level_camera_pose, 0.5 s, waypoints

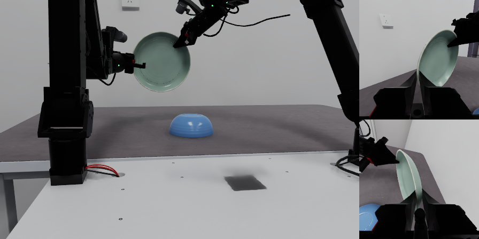R -10 -75 967, -70 55 45, 20 -46 86, 12. L -155 -17 928, 35 -8 93, 93 14 -34, 6. Camera 196, 0 19 98, 100 -1 0
R498481492430555545520454586012 L461496482535492593593514466006

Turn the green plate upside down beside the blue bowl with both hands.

R498482492430555545519453586000 L461496482535492593593513466032
